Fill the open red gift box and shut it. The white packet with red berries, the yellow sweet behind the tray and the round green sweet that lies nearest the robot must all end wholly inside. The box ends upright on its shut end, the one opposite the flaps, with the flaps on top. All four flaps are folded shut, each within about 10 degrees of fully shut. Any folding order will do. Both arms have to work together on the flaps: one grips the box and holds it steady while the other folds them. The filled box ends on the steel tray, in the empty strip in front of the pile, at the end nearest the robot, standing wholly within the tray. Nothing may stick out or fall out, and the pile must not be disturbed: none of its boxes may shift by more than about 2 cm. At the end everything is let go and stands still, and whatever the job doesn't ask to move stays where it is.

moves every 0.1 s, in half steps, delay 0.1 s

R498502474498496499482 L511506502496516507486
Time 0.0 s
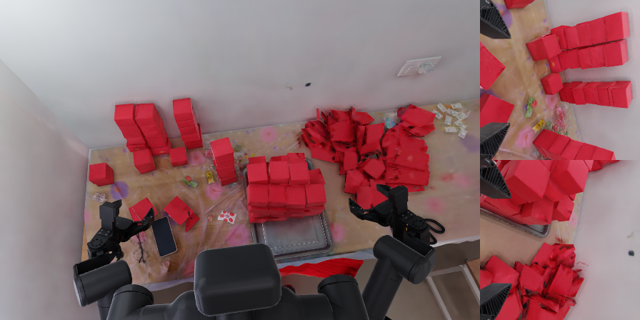C564 R599756344465558573590499544108e577747230 L410755332517557580597503478108e419745212

R494506448495490497482 L519512504491532514486
R485514403490482494485 L532522503484556528488
R474522373488474493493e511454380 L542530504478572538493
R448530368486468491500e510440370 L542532504475578541500
R429538375483462488500 L540530505477580540500
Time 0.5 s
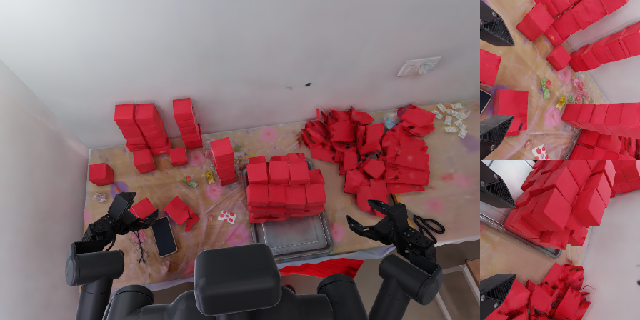C564 R593758325456563564581498558090e578742215 L418760333534572561576516438094e396734218

R393536406487458489500 L536528506477580540500
R375538431490456492500e514442431 L536528506477580540500
R360536449492454494500e539440450 L533526509477578542500
R361540451489454490500 L533526509477578542500
R362534457492456492500 L536532512481582542500
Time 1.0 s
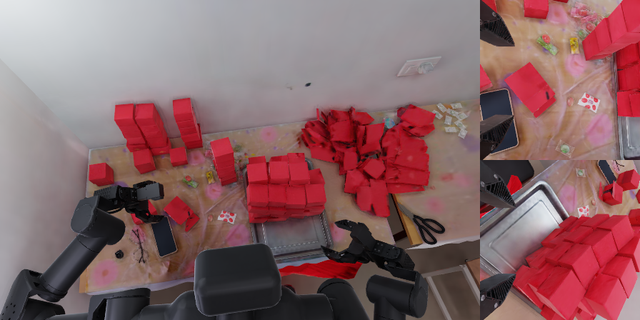C564 R566767306444573539554498584090e581729198 L428767333533593517511514402094e374712244

R369528461493458496500 L539538515485586541500
R407520473495470497500e542488519 L530562515494580534500
R438512482498482499500e531494517 L520578514504576526500
R471506490498492499500 L509570502504554518500e514498534
R488502495 L504550501502534510500e506490523
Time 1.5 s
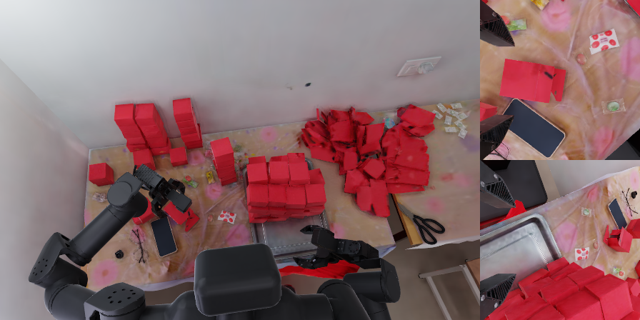C564 R543772300439577521531499595090e590725200 L435781335507600497442502418094e381715266

L499522502501516506500
L498506500
hold
hold
L499520504502500501500
L497538507503500503500
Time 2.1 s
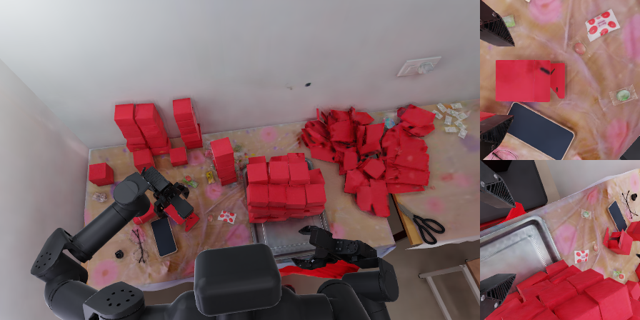C564 R542772299439577520531500595090e590725200 L434786336503600499434501425094e382715268

L496556501501500504500
L498562500501498504500
L499560496
L501554496
L499544496
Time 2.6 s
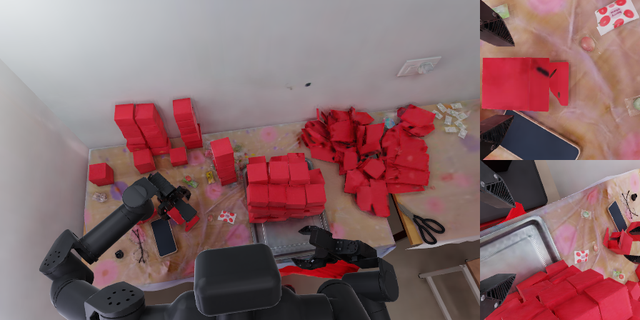C564 R542772299439577520531500595090e590725200 L434799338500600501434501425094e384718268

L499538496
L501522496
L501508496
hold
hold
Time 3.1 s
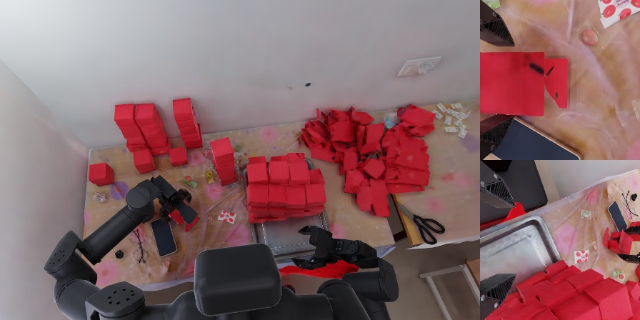C564 R542772299439577520531500595090e590725200 L434804337500600500435500424094e386720269

L501502498500500500460
L501502498500500500460
L502500500500500500460
L500500500500500500460
L500500500500500500460
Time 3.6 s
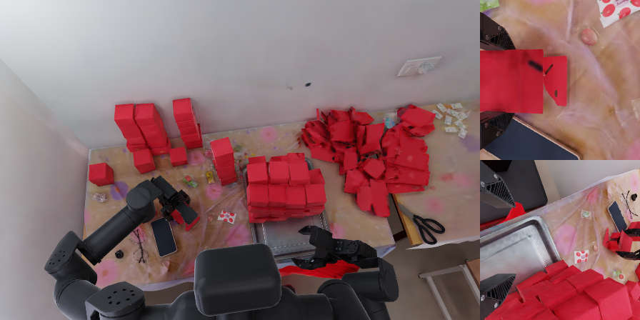C564 R542772299439577520531500595090e590725200 L434805337500600500434500424074e386720268

L500500500500500500460
L504476499
L509452496
L527438492502506500490
L541436484502512500490
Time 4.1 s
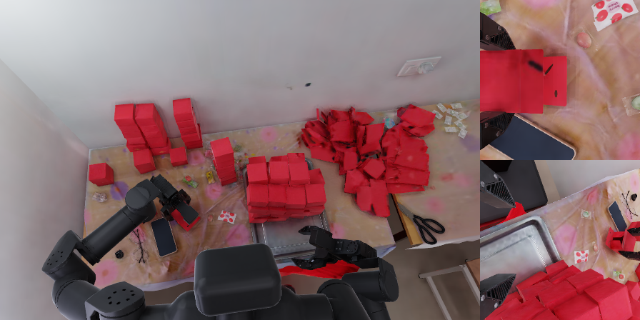C564 R542772299439577520531500595090e590725200 L435799336500600500434499425074e385719269

L571458469501524498490
L591480458502534500490
L610496445500542500490
L616498442500544498490
L616498442500544498490
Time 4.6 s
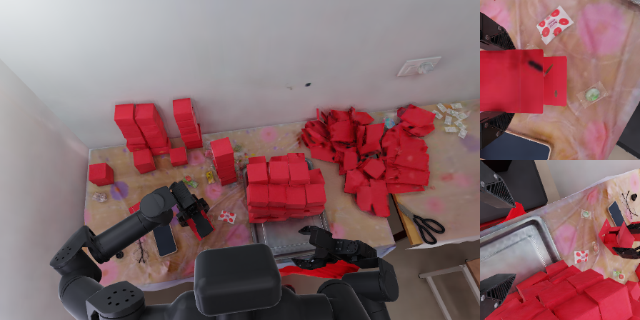C564 R542772299439577520531500595090e590725200 L456792326500600500417500444074e390722272

L616498442500544500490e551516543
L612498445500540500490e555512549
L603498451500538500490
L576514464500528500490
L550528476500518500490
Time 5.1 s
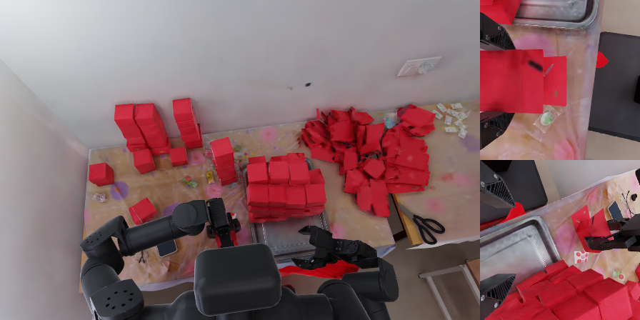C564 R542772299439577520531500595090e590725200 L483792312500600500403500476074e402727281

L525546486500508502490e520500514
L514556490e513498511
L500544498
L498526500
L500516502
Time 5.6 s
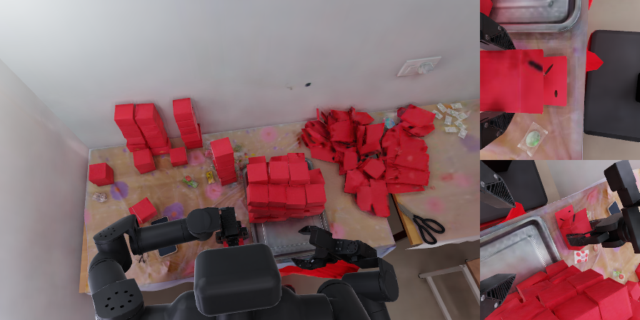C564 R542772299439577520531500595090e590725200 L488802309500600500402500482074e407728283

L500514500
L500508498
Le497494505
Le497492507
hold
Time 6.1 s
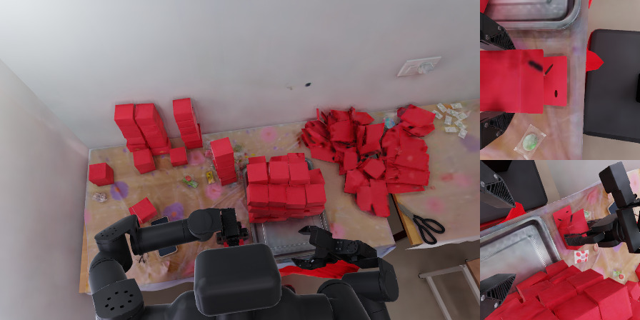C564 R542772299439577520531500595090e590725200 L489804309500600500402500482074e408728283

hold
hold
hold
L499500502500500498517
L500500502500500498517
L499500502500500500515
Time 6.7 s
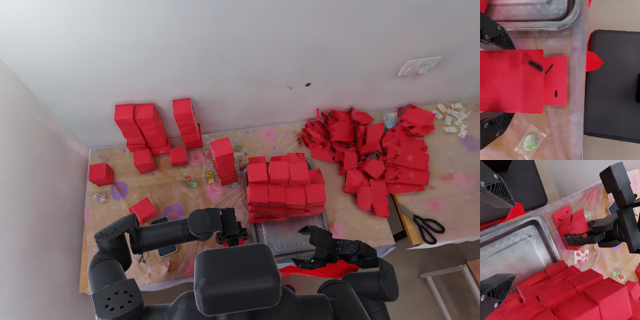C564 R542772299439577520531500595090e590725200 L489804309500600500402500482078e407728284

L500500500500500500508
hold
hold
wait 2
L500478500
L500456500
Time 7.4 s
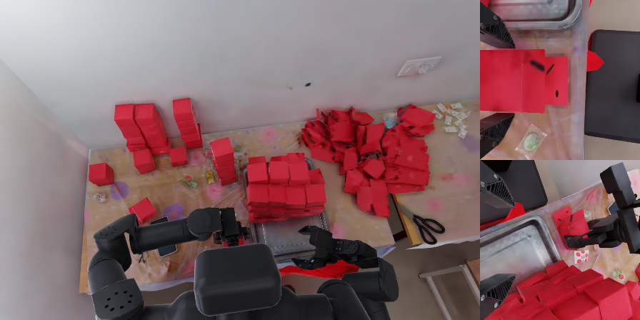C564 R542772299439577520531500595090e591725201 L488804309500600500402500482090e407727284

R481502498503482493500 L497430503500498498500
R465504498503464485500 L494418501498494499500
R439506496506440474500 L479428497490480494500
R423508496508424465500 L467444491483466490500e446466488
R413508496510414463500 L441452483472446484500e419460464
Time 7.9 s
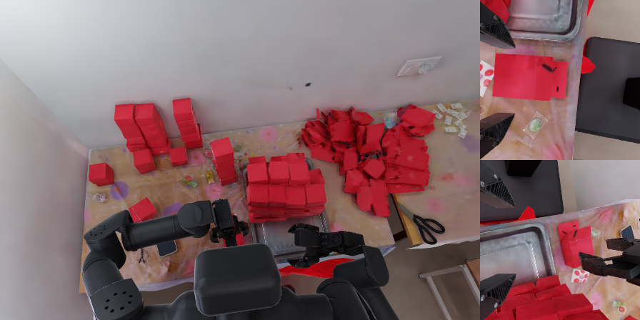C564 R534774298447585504501495600090e601726217 L486788308504600493404502472090e401723283

R414506502512412462500 L428446482466434479500
R418514509518414465500 L422444482462426480500
R411520515525408465500e435528686 L425446477460426479500
R408526520532408470500e425520660 L425446479462426478500
R414530529537412473500 L421448480460426481500
